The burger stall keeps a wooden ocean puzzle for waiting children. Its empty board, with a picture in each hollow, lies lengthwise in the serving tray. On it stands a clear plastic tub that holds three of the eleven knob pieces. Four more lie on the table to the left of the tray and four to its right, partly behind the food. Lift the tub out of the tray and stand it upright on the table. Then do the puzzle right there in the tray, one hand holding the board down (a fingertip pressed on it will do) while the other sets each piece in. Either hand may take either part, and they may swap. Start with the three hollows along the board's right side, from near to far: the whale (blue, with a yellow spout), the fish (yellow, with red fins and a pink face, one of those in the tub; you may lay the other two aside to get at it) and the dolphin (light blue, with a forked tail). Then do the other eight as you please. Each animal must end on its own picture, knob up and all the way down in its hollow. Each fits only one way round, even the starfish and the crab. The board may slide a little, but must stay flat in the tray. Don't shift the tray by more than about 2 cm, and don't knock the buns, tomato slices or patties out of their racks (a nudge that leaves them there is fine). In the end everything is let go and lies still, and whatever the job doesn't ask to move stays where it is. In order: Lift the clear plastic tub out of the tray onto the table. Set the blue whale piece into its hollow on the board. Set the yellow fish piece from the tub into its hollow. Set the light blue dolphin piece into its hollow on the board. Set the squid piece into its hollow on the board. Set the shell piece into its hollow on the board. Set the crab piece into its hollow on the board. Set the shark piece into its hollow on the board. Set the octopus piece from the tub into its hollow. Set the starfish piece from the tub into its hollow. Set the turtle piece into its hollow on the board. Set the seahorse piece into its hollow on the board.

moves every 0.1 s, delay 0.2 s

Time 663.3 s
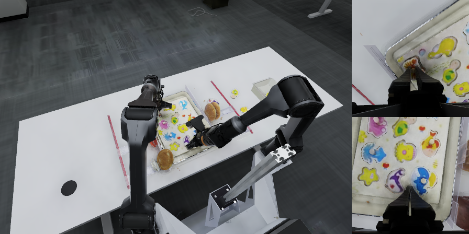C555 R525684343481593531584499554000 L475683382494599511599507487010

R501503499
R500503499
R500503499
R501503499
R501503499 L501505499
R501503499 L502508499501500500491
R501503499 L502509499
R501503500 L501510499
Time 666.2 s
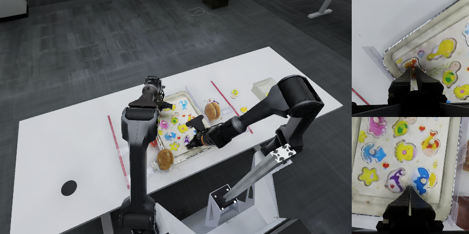C555 R525684343481593531584499554000 L476684383494599513599508487010

R501503499 L501500501
R501503499
R501503499
R500503499
R501503499
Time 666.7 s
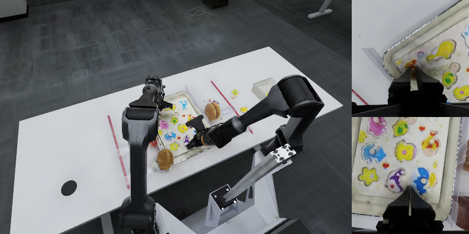C555 R525684343481593531584499554000 L476684383494599513599507488010

R501503499 L501500501500500500514
R501503499 L501500501500500500508
R501503499 L501500501500500500505
R501503499 L500498501
R501503499 L499498500
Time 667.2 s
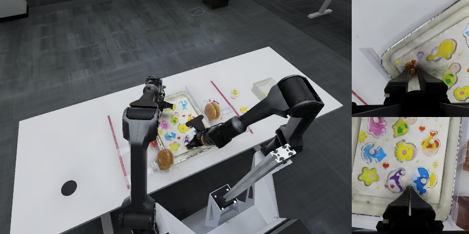C555 R525684343481593531584499554000 L476685383494599512599507487019

R501503499 L499498500
R501503499 L499498500
R501503499 L499497500
R501503499 L499496500
R501503499 L499493500
R501503499 L500490500
R501503499 L500484501501500500510
R501503499 L499478501501500500510
R500503499 L499477502501500499506
R500503499 L499479502
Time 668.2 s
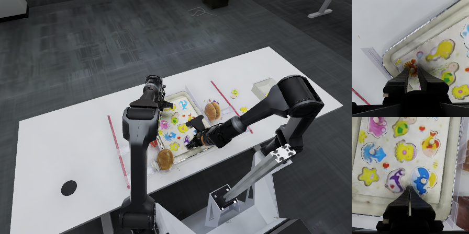C555 R525684343481593531584499554000 L477682383494599512599507487027

R501503499 L500486501
R501503500 L501492500
R501503499 L500494500
R501503499 L501495501
R501503499 L500495501
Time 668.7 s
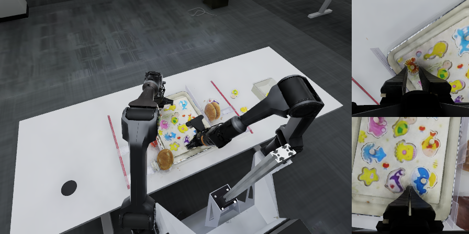C555 R525684343481593531584499554000 L477678384494599512599507488028

R501503499 L500495501
R501503499 L501495501
R501503499 L500497501
R501503499
R501503499
R501503499
R501503499
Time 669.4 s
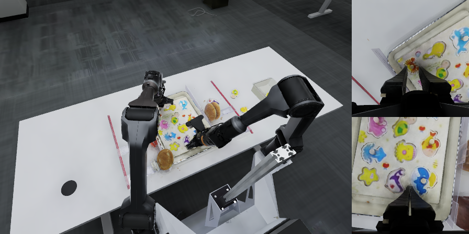C555 R525684343481593531584499554000 L477677384495599513599507487028

R501503499
R501503499
R501495499 L501498501500504499500
R501488499 L502496502501508497500
R502471503499503500500 L504497505502518493500
R503455508498506501500 L506498508504526490500
R507440525495516504500 L509501512508537486500
R510433541492526505500 L511504515512544483500
R516440555489536506514 L512509518517546483480
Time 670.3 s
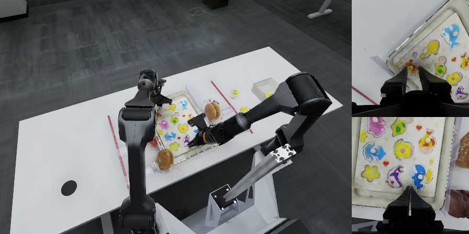C555 R527679342483595527586500551000 L478676385506599515594499467028

R520448561487541506509 L512512518519545483480
R523460565486545505510 L511513516519538486488
R525467566486547505500 L510513513518531488500
R525476567487548504508 L508513508513521492496
R526486567487548502506 L506513504509515494500
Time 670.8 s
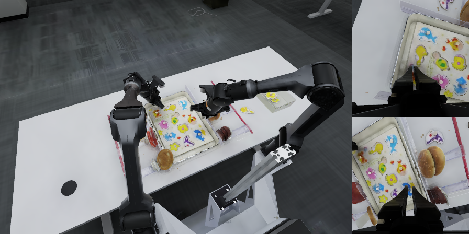C555 R534661365489598519599511499011 L481678393540589523558495419003

R526497566487549500508 L504510502504508497500
R527503566488549499505 L503508500501504498500
R525514560490546499506 L502506499
R523522554491542498500 L502506498
R516528540494531498500 L502506497
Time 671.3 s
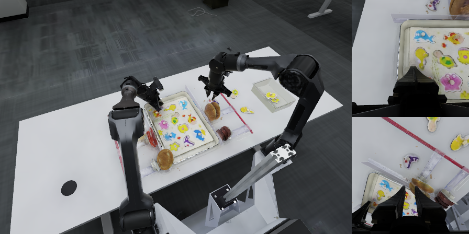C555 R545662393497600506576506436023 L483680395549584525544502410000

R511530529496523498500 L502507497
R506523516499513499500 L501506497
R501516512501507501500 L501504498
R498503510502503502500 L500502499
R499496507502502502500 L500501499
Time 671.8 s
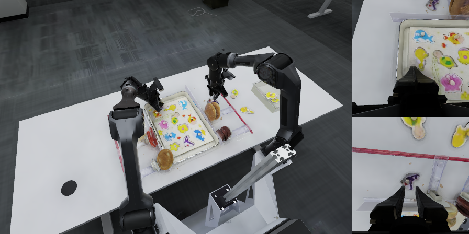C555 R551678405503600496549495413025 L483681395549583524544500410000

R501492505
R501491505
R501491505
R500490505
R500491504
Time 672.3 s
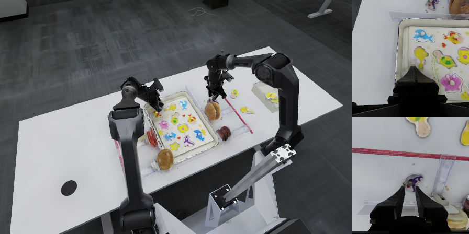C555 R551680406502600498548497412025 L483681394550583524544500410000

R499491503
R499492502
R500495501
R500497500
hold
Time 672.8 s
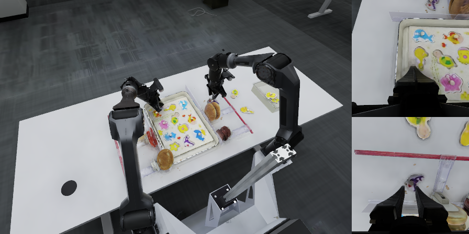C555 R551678407501600499547499412025 L483681394550583524544500410000

hold
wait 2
R501508499 L501504500
R503515497 L502507499
R503523497 L503511499
R503528498501500500500 L502514500
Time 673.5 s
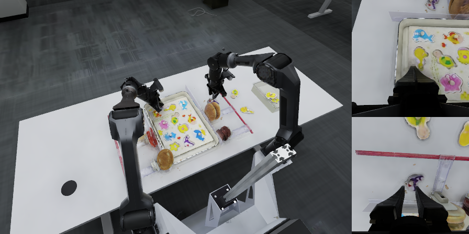C555 R551678407501600498547498412025 L483682394550583524544499410000

R502526500 L502512501
R502523500 L501510501
R502516500 L501506501
R503512499 L501504501
R503509499 L501504501
